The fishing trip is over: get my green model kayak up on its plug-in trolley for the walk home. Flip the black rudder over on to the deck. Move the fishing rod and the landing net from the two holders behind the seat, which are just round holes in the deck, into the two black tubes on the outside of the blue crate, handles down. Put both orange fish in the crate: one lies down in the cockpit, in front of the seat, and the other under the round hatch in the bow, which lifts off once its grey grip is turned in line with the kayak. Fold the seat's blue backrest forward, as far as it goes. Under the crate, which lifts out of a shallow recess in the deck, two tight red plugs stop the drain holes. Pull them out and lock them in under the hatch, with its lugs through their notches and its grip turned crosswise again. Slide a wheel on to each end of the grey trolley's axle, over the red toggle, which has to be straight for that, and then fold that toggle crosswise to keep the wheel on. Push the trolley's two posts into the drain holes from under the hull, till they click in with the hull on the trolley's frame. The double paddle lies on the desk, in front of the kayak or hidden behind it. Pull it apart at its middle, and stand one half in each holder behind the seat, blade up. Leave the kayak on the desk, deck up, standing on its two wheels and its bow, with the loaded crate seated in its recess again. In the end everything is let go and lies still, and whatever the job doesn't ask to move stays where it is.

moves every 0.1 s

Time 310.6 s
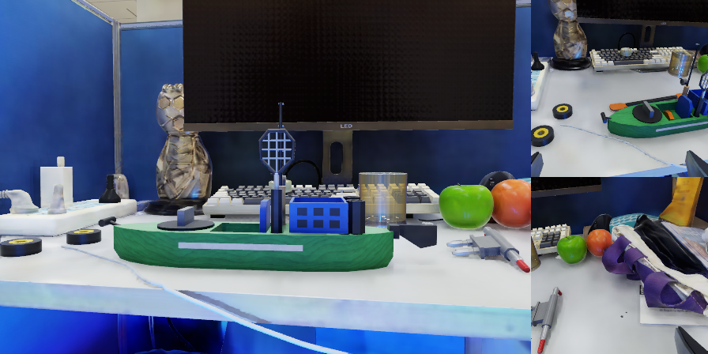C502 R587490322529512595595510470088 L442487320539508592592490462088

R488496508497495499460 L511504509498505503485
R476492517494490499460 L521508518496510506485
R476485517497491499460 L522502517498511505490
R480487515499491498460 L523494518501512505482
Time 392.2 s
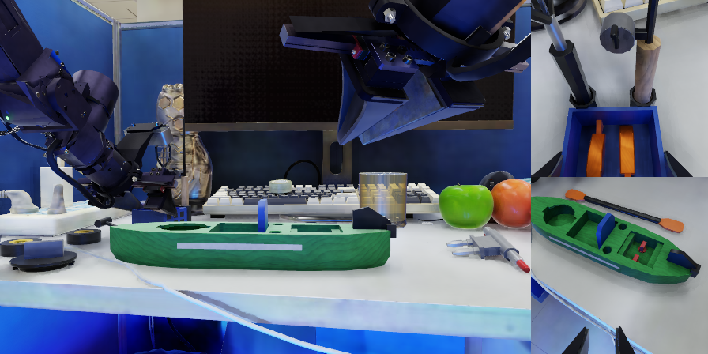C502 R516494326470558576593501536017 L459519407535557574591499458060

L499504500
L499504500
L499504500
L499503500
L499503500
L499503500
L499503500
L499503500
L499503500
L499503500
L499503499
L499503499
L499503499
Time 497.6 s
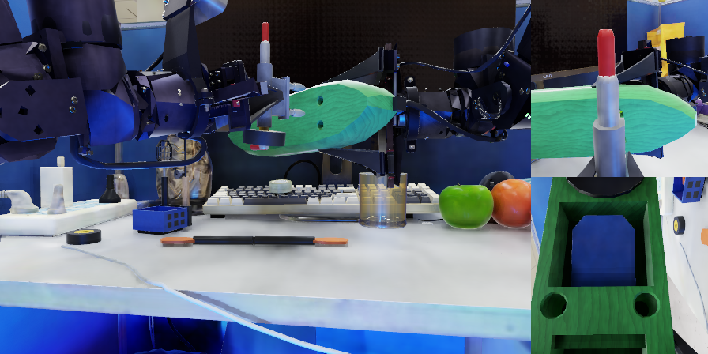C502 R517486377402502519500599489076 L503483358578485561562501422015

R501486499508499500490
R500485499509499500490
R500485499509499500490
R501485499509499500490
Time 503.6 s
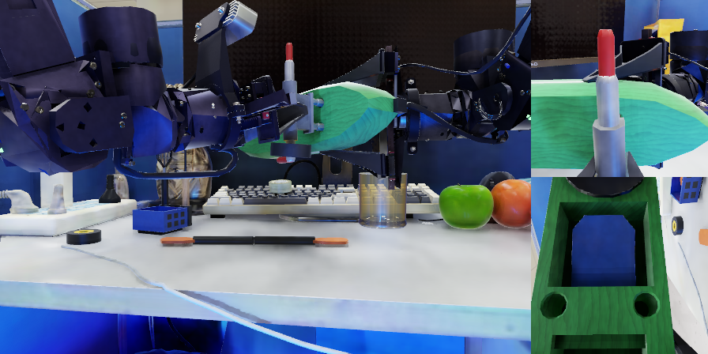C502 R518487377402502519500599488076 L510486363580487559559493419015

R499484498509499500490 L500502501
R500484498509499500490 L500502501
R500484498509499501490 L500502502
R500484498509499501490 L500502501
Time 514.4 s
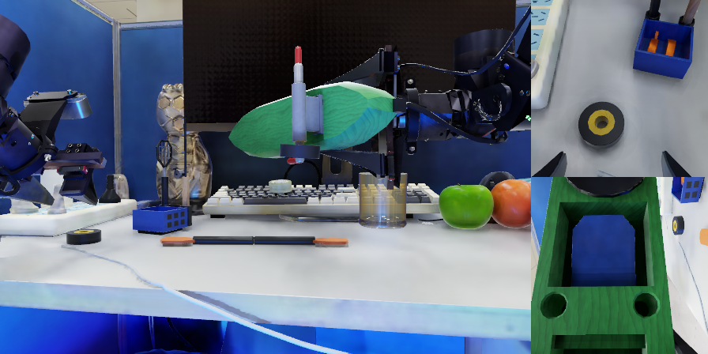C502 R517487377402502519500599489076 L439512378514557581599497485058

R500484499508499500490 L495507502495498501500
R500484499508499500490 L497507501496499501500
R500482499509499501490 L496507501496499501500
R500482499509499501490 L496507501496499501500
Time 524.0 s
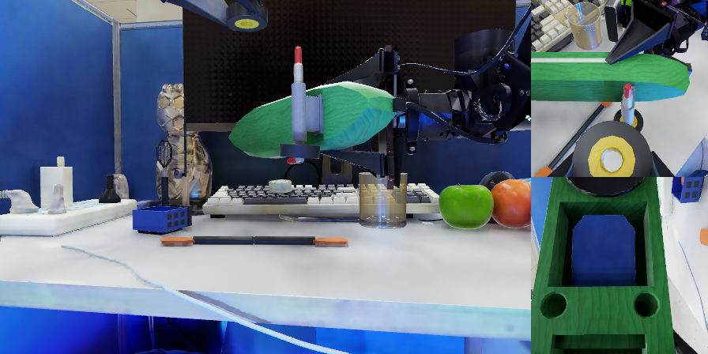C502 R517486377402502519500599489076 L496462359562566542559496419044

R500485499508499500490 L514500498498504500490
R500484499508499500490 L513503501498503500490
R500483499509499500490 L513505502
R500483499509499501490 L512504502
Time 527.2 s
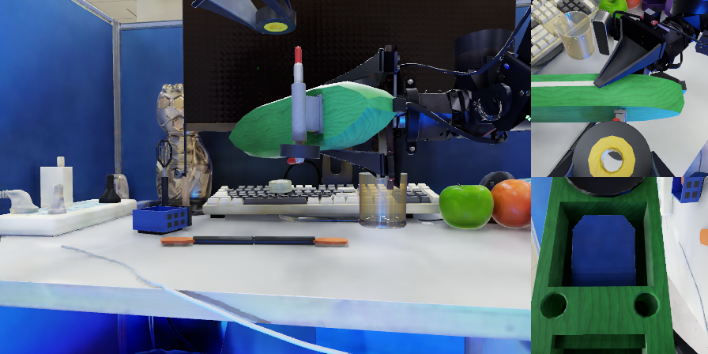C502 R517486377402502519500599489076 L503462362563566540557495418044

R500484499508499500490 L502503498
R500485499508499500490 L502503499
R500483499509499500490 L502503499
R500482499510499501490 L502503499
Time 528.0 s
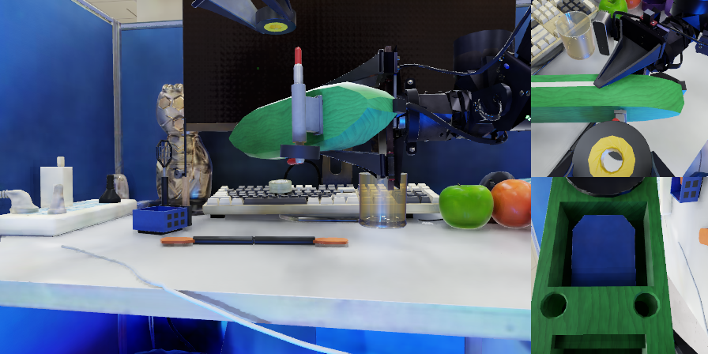C502 R517487377402502519500599488076 L503462362563566540557495418044

R500484499509499500490 L506504501
R500483499509499501490 L510506503
R500483499509499501490 L512506504499502501490
R500482499509499501490 L512505504
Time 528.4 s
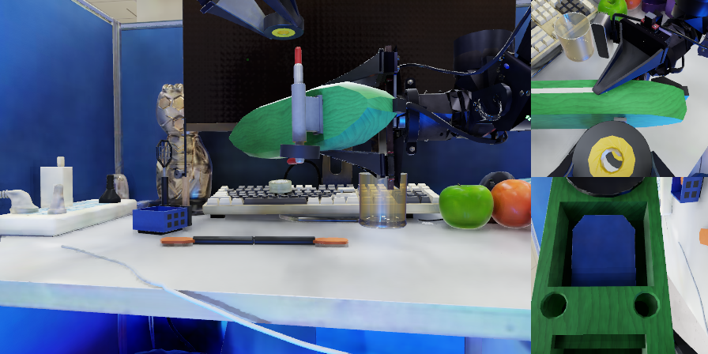C502 R517487377402502519500599488076 L506463363563566540556495418044

R500484499508499500490 L509504503
R500484499509499500490 L509505502
R500484499509499500490 L509505502
R500483499510499501490 L509505502
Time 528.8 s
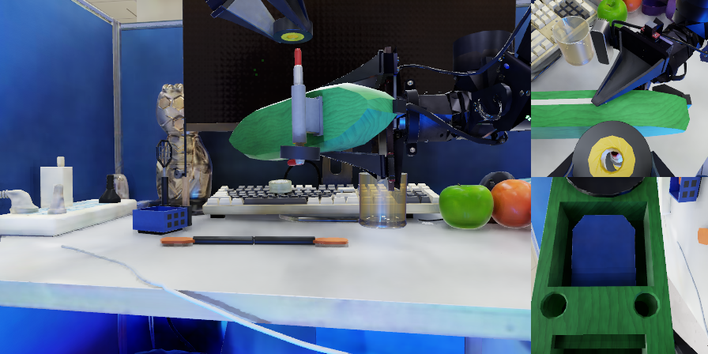C502 R517487377402502519500599488076 L508464365563566540556496417044

R500483499509499501490 L507504500
R500483499509499500490 L505504499
R500484499508499500490 L503503498
R500484499508499500490 L503503499
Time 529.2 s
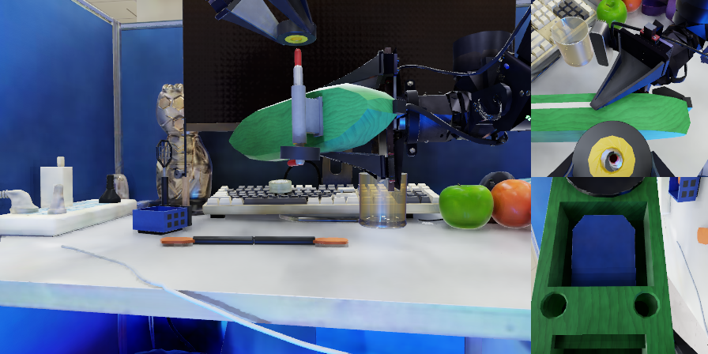C502 R517487377402503519500599487076 L509465365563567540556496417044

R500482499510499501490 L503502499
R500482499510499501490 L502502499
R500482499510499501490 L502503498
R500484499508499500490 L502503498
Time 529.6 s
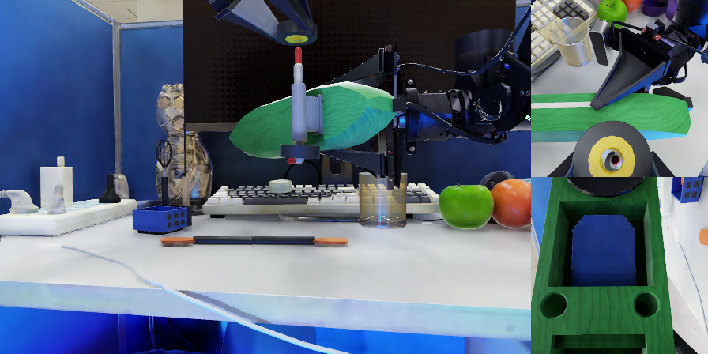C502 R517486377402502519500599489076 L509464365563566540556496417044

R500484499508499500490 L502503498
R500484499508499500490 L502503498
R500482499510499501490 L502503498
R500482499510499501490 L502503498
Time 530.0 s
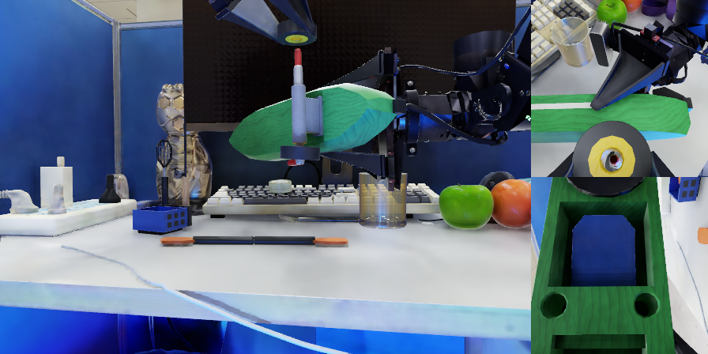C502 R517487377402502519500599488076 L509464365563566540556496417044

R500482499510499501490 L502503498
R500484499509499500490 L502503498
R500484499508499500490 L502503498
R500484499508499500490 L502502499
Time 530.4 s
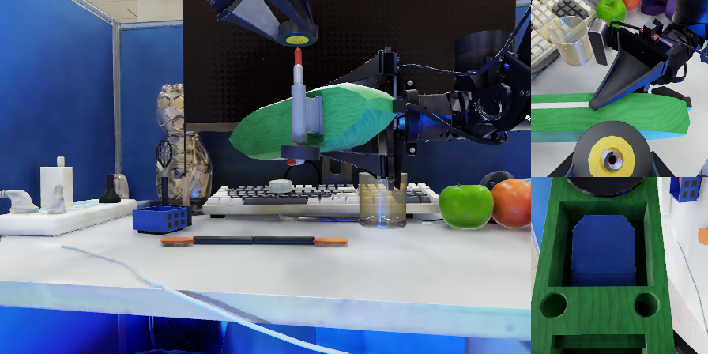C502 R517487377402502519500599488076 L509465365563567539556496417044

R500483499509499501490
R500482499510499501490
R500482499510499501490 L500498500
R500484499509499500490 L500497500
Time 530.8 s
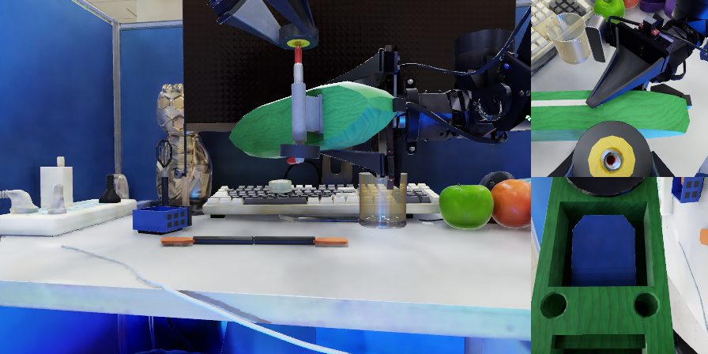C502 R517486377402502519500599489076 L510466365563567538556495417044

R500484499508499500490 L500498500
R500485499508499500490 L500498500
R501483499509499500490 L500498500
R500482499510499501490 L500498500
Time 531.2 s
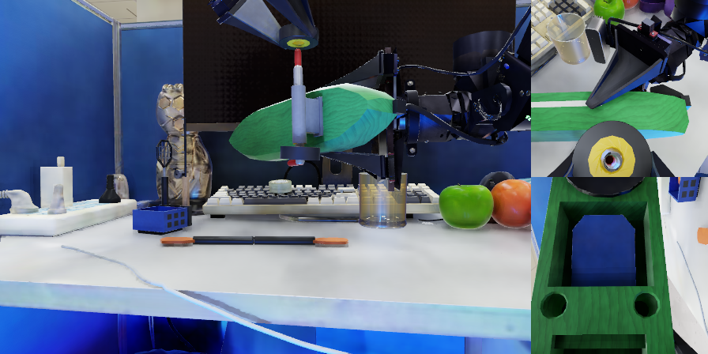C502 R517487377402503519500599487076 L510466365563567538556495417044

R500482499510499501490 L500498500
R500482499510499501490 L500498500
R500484499508499500490 L500498500
R500484499508499500490 L500498500
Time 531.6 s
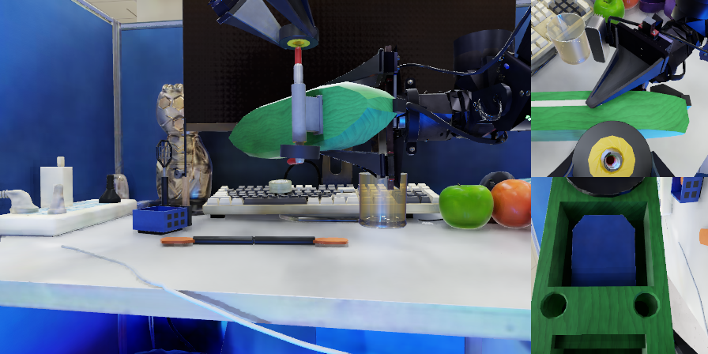C502 R517487377402502519500599488076 L510466365563567538555495417044

R500484499508499500490 L500498500
R500483499510499501490 L500498500
R500482499510499501490 L500498500
R500482499510499501490 L500498501
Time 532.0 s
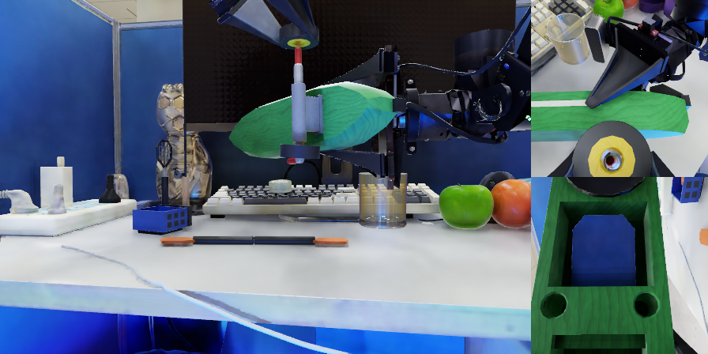C502 R517486377402502519500599489076 L510466365563567538555495417044

R500484499508499500490
R500484499508499500490
R500485499508499500490
R500483499509499500490
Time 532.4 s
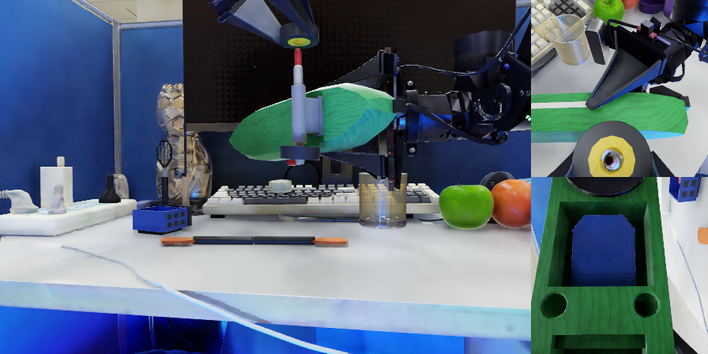C502 R517487377402502519500599487076 L510465365563567538555495417044

R500483499510499501490
R500482499510499501490
R500482499510499501490
R500484499508499500490
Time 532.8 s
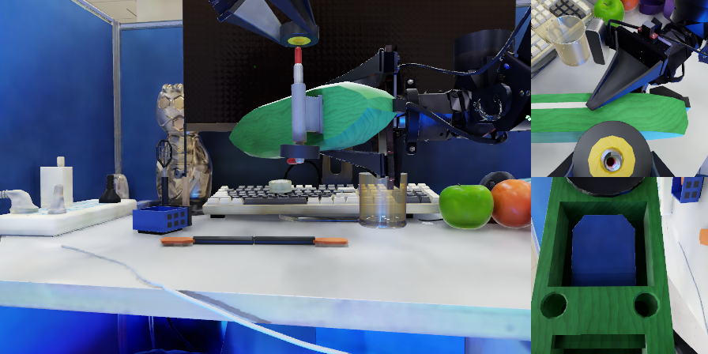C502 R517487377402502519500599489076 L510465365564567538555495417044

R500484499508499500490
R500484499508499500490
R500483499509499501490
R500482499510499501490
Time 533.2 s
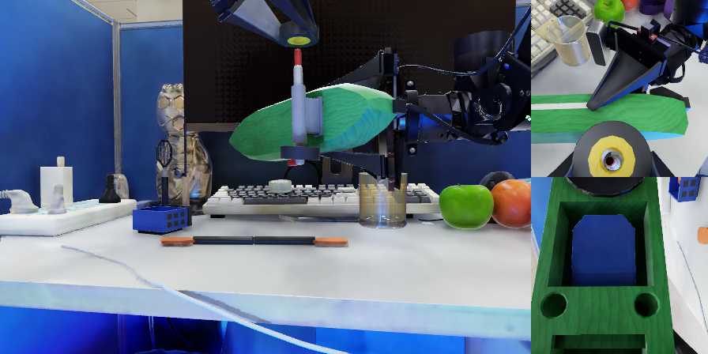C502 R517487377402502519500599488076 L510465365564567538555495417044

R500482499510499501490
R500484499509499500490
R500484499508499500490
R500484499508499500490
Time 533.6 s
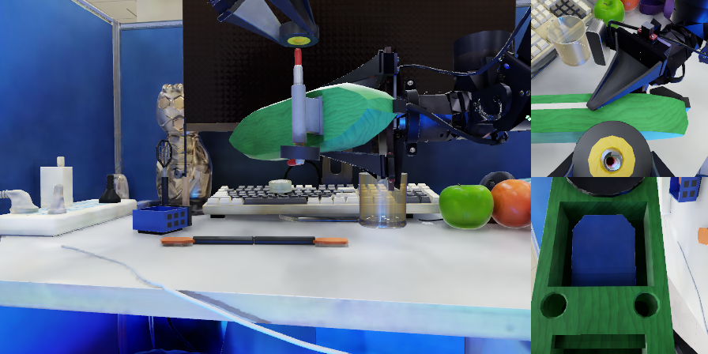C502 R517487377402502519500599488076 L510465365564567538555495417044

R500483499509499501490
R500482499510499501490
R500482499510499501490
R500484499509499500490
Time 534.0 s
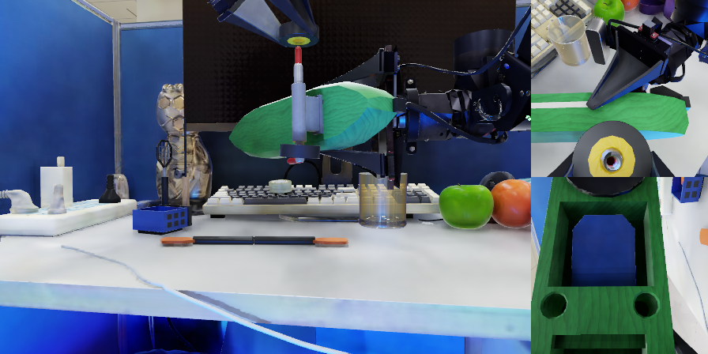C502 R517487377402502519500599489076 L510465365564567538555495417044

R500484499508499500490
R500484499508499500490
R500483499509499500490
R500482499510499501490
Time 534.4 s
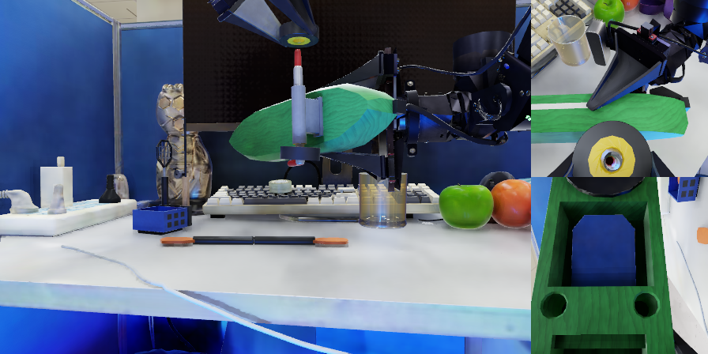C502 R517487377402503519500599487076 L510465365564567538555495417044

R500482499510499501490
R500482499510499501490
R500484499509499500490
R500484499508499500490
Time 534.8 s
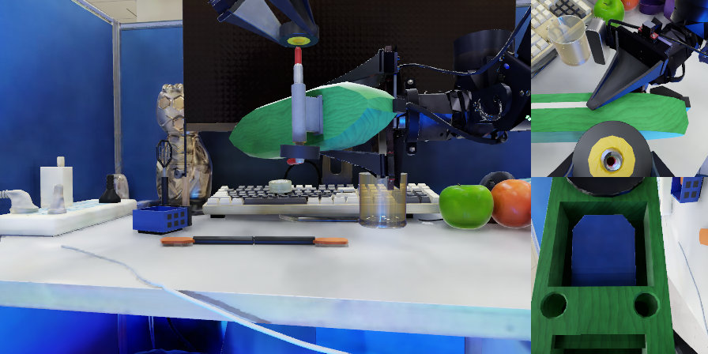C502 R517487377402502519500599489076 L510465365564567538555495417044

R500484499508499500490
R500483499509499501490
R500482499510499501490
R500482499510499501490
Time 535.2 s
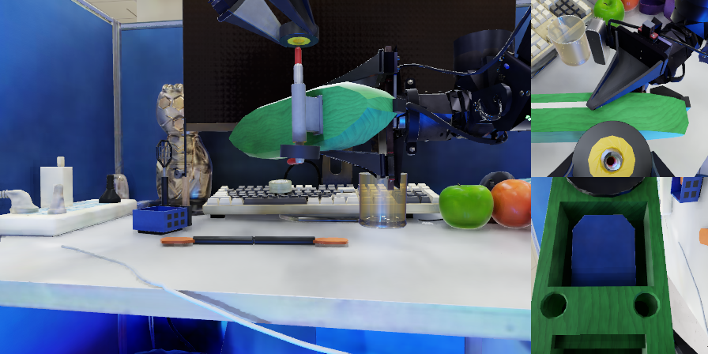C502 R517487377402502519500599488076 L510465365564567538555495417044

R500484499509499500490
R500484499508499500490
R500484499508499500490
R500483499509499501490
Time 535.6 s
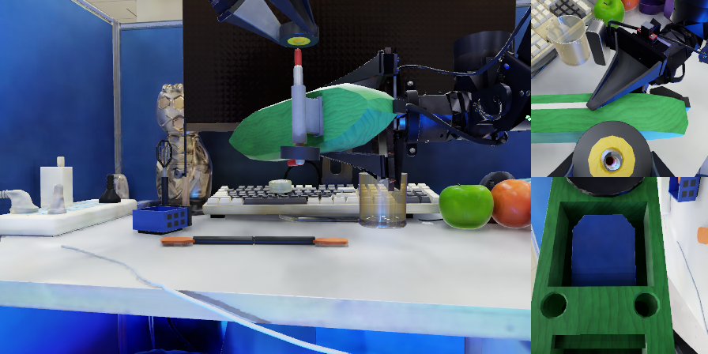C502 R517487377402502519500599487076 L510465365564567538555495417044

R500482499510499501490
R500482499510499500490
R500484499509499500490
R500484499508499500490
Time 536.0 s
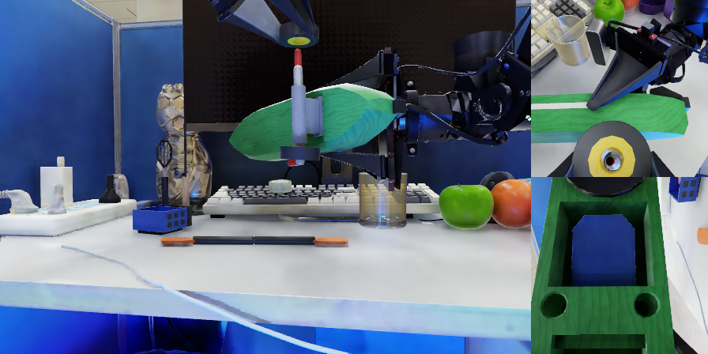C502 R517487377402503519500599488076 L510465365564567538555495417044

R500482499509499501490
R500482499509499501490
R500482499510499501490 L500501501
R500483499509499500490 L499502502500501499490
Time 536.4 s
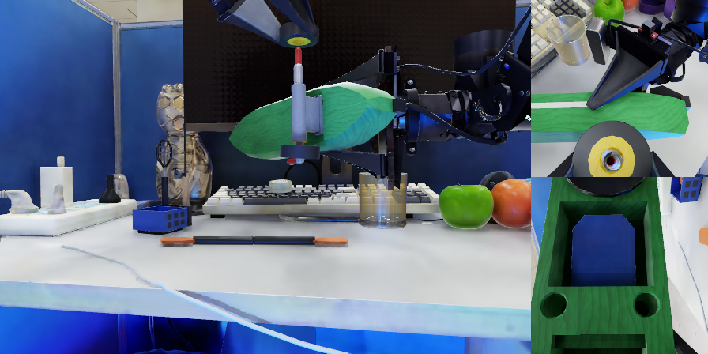C502 R517487377402502519500599488076 L510465365564567538555495417044

R500483499509499500490 L499502501
R500484499509499500490
R500482499510499501490 L501502499
R500482499509499501490 L501503499
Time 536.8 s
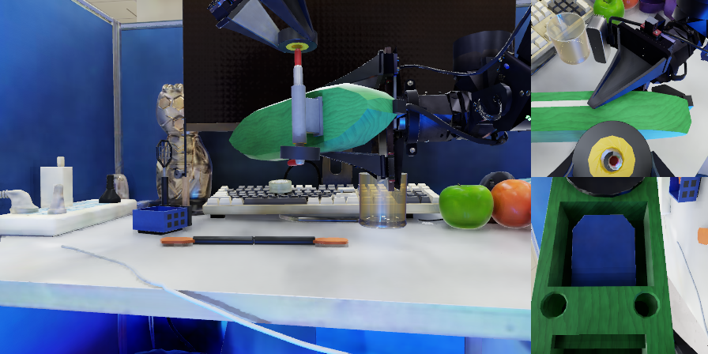C502 R517487377402502519500599488076 L509467366564567538555494417044

R500482499509499501490 L501504499
R500484499509499500490 L501503499
R500484499509499500490 L501504499
R500484499509499500490 L501505498
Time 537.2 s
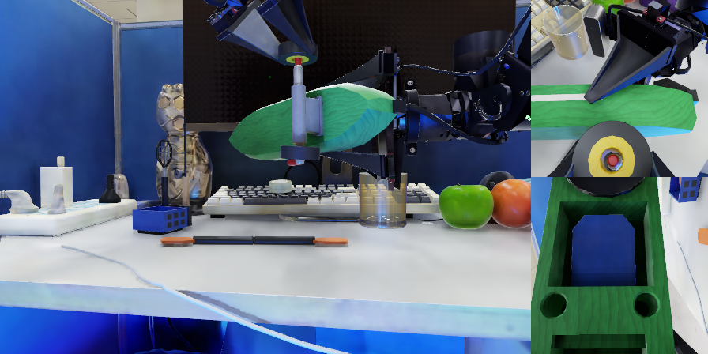C502 R517487377402502519500599488076 L510470365564568537555493417044

R501483499509499501490 L501507498
R500482499509499501490 L501507498
R500482499509499501490 L501507498
R500484499509499500490 L501506498
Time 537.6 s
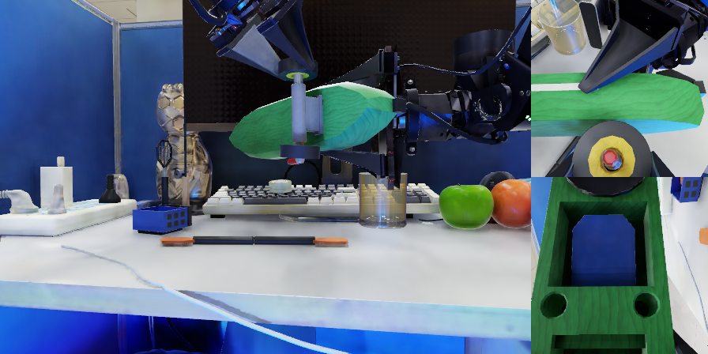C502 R517487377402502519500599488076 L509475365564567537555493417044

R500484499509499500490 L501505498
R500484499509499500490
R500483499509499501490 L501500499
R501483499509499501490 L501501498
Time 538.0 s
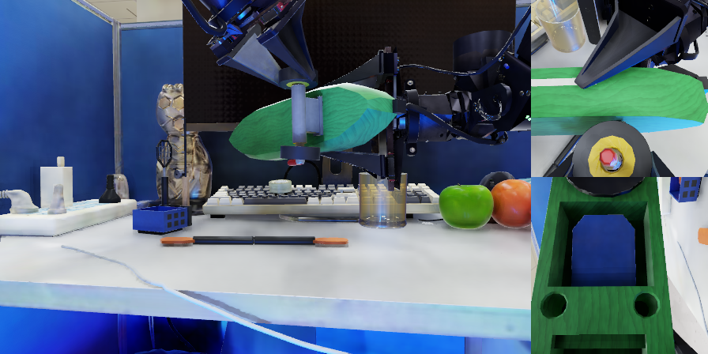C502 R517487377402502519500599488076 L510477365564567537555494417044

R500482499509499501490 L501504498
R500483499509499500490 L500505498
R500484499509499500490 L500504498
R500483499509499500490 L500504498
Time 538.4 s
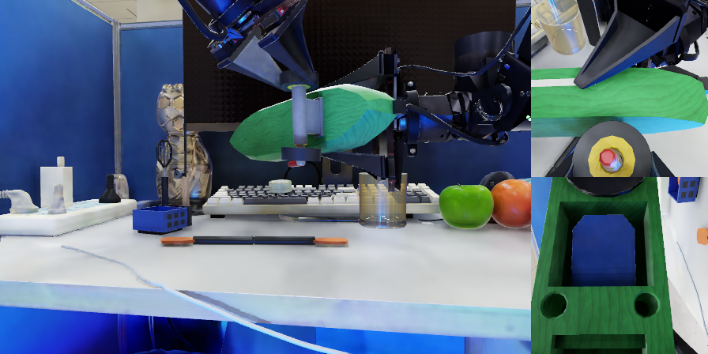C502 R517487377402503519500599488076 L510478365565566538555494417044

R500482499510499501490 L500503498
R500482499509499501490 L500502498
R500481499509499501490 L500502498
R500482498509498501490 L499503497
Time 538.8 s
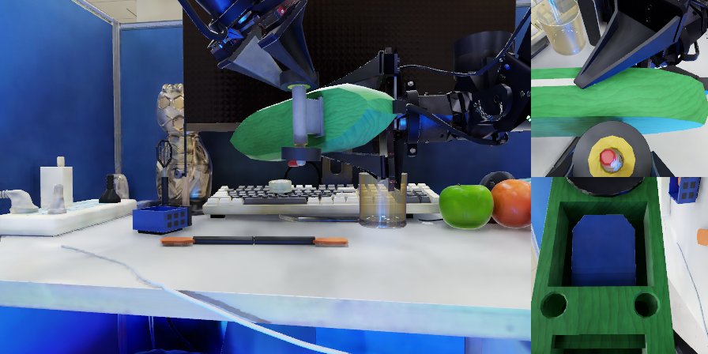C502 R517487377402502520500599488076 L510478365565566538555494417044

R500482498509498501490 L500503497
R500482498510498500490 L499503497
R500482498510498500490 L499503497
R500482498509498500490 L499503498
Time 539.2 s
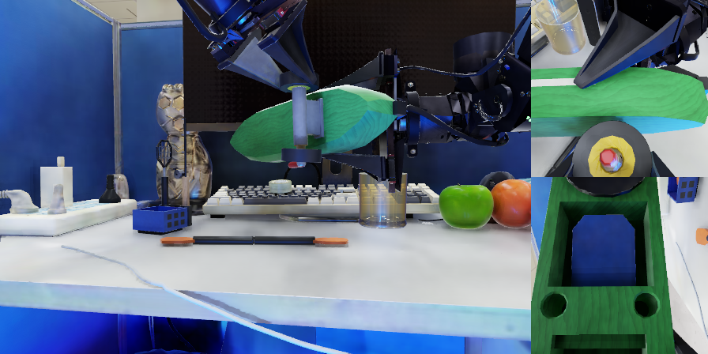C502 R517488377402503519500599487076 L510478365565566538555494417044

R500481499510498501490 L500502498
R500480499510498501490 L500501498
R500480499510499501490 L500501498
R500480498510498501490 L500501498
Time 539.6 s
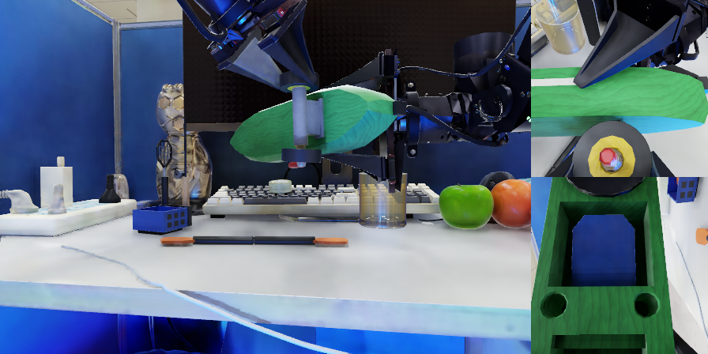C502 R517488377402503519500599487076 L510478365565566538555494417044

R500480499510498501490 L500501498
R500481499510498501490 L500502498
R500481498510498501490 L499502498
R500481499510499501490 L499501498
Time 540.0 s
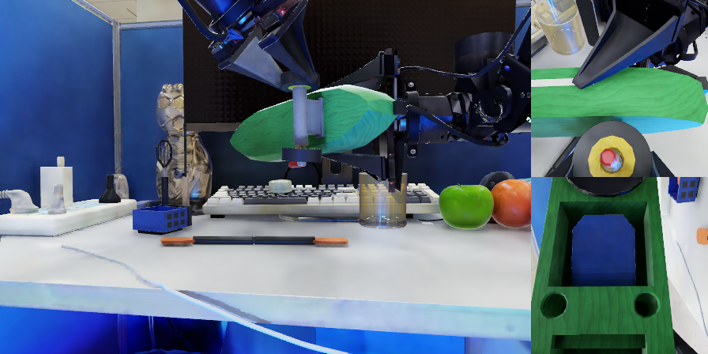C502 R517487377402502519500599488076 L510478365565566538555494417044

R500481499509499500490 L499502499
R500481499509499500490 L499502499
R500481499509499500490 L499502499
R500480499510499501490
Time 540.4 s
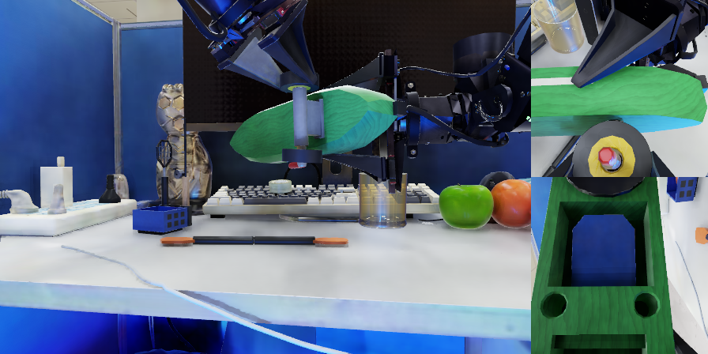C502 R517488377402503519500599487076 L510478364565566538555494416044

R500480499510499501490
R500480499510499501490 L499501500500500501514
R500481499510498501490 L499501499500500501513
R500480499510498501490 L499501499500500501512
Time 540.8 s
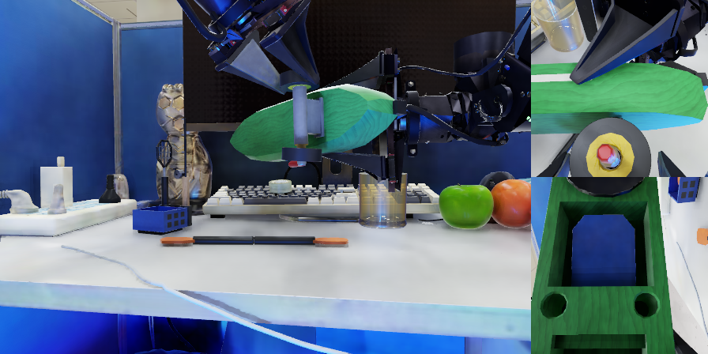C502 R517487377402502519500599488076 L510479364565567537555494416055

R500481498510498500490
R500482499509499500490
R500482499509499500490
R500481499510499501490
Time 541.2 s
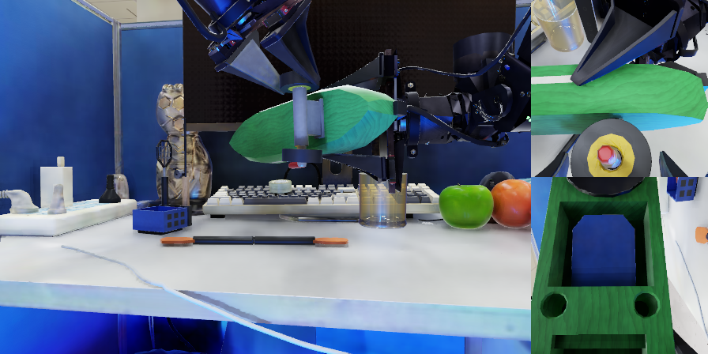C502 R517488377402503519500599487076 L510479364564567537555494416056

R500480499510499501490 L500490502
R500480499510499501490 L500480503
R500482499509499501490 L501479505503499495500
R500482499509499501490 L500487506505499491500
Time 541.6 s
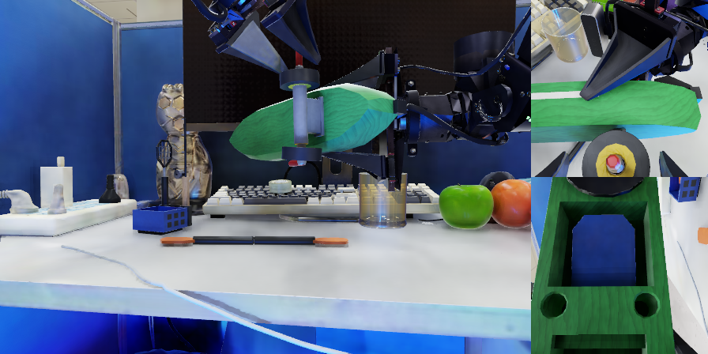C502 R517487377402502519500599488076 L510474365566564539555495416056

R500482499509499500490 L501490508507499486500
R500483499509499500490 L502485510509499482500
R500483499509499500490 L504482510510499480500
R500481499510499501490 L503483510511499480500
